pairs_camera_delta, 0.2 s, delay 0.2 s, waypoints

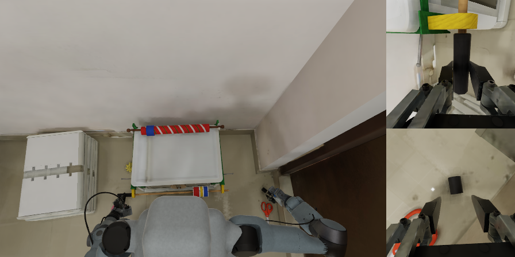R 507 430 1453, -14 5 99, 70 -70 14, 45. L -391 382 1236, 5 -39 92, 2 92 39, 20. Camera 1568, 2 -37 -93

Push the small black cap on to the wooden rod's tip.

R: position x=-5 y=+0 z=+28 rotation rx=+0.4 ry=-0.5 rz=-0.7 grip=+1 | L: rotation rx=+0.3 ry=+0.0 rz=-0.3 grip=-20
